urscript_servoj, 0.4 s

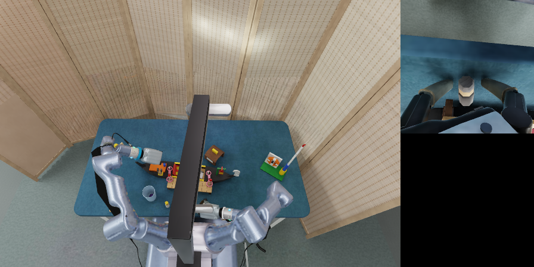R joints 37 -91 -15 -91 -114 53 -68, 185 -81 9, 51 8 -86, -14 99 0, 37, tips 3 70 132, 5 129 139, -7 87 84, -25 86 81, -44 91 80. L joints -73 -72 42 -43 117 86 -17, 415 236 138, 22 15 -96, -8 -98 -17, 16, tips -1 73 134, 1 114 141, 11 83 87, 29 83 82, 48 89 80. Camera -164 -31 1333, 55 0 -83, 2 -100 2
servoj([0.6527, -1.5933, -0.2534, -1.5920, -1.9823, 0.9236, -1.1845]) # right
rq_move(160) # right
set_thumb([0.003, 0.070, 0.132]) # right
set_index([0.005, 0.129, 0.139]) # right
set_middle([-0.007, 0.087, 0.084]) # right
set_ring([-0.025, 0.086, 0.081]) # right
set_little([-0.044, 0.091, 0.080]) # right
servoj([-1.2799, -1.2611, 0.7395, -0.7521, 2.0490, 1.5090, -0.2947]) # left
rq_move(213) # left
set_thumb([-0.001, 0.073, 0.134]) # left
set_index([0.001, 0.114, 0.141]) # left
set_middle([0.011, 0.083, 0.087]) # left
set_ring([0.029, 0.083, 0.082]) # left
set_little([0.048, 0.089, 0.080]) # left

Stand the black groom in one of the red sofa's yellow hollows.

servoj([0.6508, -1.5942, -0.2540, -1.5915, -1.9833, 0.9253, -1.1855]) # right
rq_move(255) # right
set_thumb([0.003, 0.077, 0.130]) # right
set_index([0.005, 0.120, 0.137]) # right
rq_move(200) # left
set_thumb([-0.001, 0.074, 0.134]) # left
